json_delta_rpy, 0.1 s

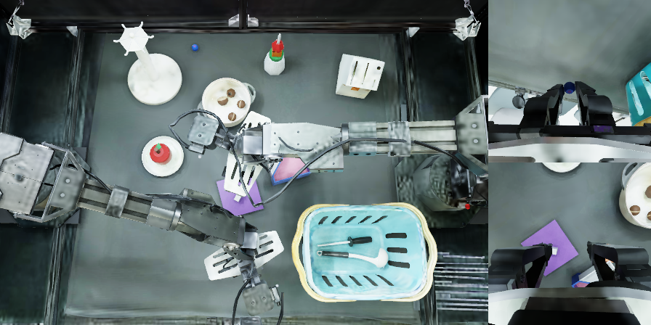R 29 13 147, 8 28 -96, 95 -32 -2, 39. L -181 -14 77, -34 -13 -93, 37 -93 0, 15. Camera -120 0 850, 21 0 -98, 0 -100 0

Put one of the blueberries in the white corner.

{"right": {"position": {"x": 23.5, "y": 8.7, "z": -2.4}, "rotation": {"roll": 1.2, "pitch": -0.9, "yaw": -1.8}, "grip": 0.67}, "left": {"position": {"x": 22.0, "y": -9.2, "z": 5.6}, "rotation": {"roll": -0.3, "pitch": 0.6, "yaw": 2.7}, "grip": 0.00}}
